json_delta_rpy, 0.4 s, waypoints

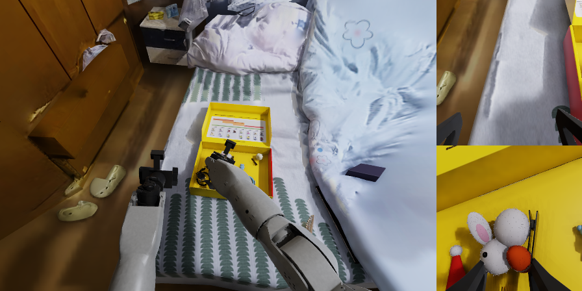R 703 30 31, 56 -16 -81, -46 -88 -14, 38. L 596 277 156, 79 6 -61, -2 -99 -11, 89. Base. Camera 161 61 876, 60 -1 -80, -2 -100 -1

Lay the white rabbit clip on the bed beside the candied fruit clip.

{"right": {"position": {"x": -2.3, "y": 4.5, "z": 69.2}, "rotation": {"roll": 1.0, "pitch": -5.0, "yaw": 0.7}, "grip": 0.00}, "left": {"position": {"x": 0.1, "y": 0.0, "z": 0.2}}}
